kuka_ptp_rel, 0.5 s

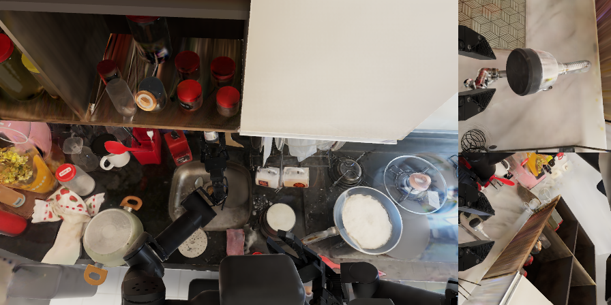R joints -67 -88 129 -140 30 -19 -57, 219 -81 318, 54 77 35, 37 -59 72, 40. L joints -27 22 -51 -82 18 -18 54, 621 138 230, 95 17 24, 17 -98 1, 45. Camera 74 54 1197, 43 1 -90, 5 -100 1

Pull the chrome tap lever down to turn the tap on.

R: GRIP(40.0)
L: PTP_REL {A1 3.19, A2 2.26, A3 -1.39, A4 -8.20, A5 -1.90, A6 3.59, A7 4.14}
L: GRIP(60.0)
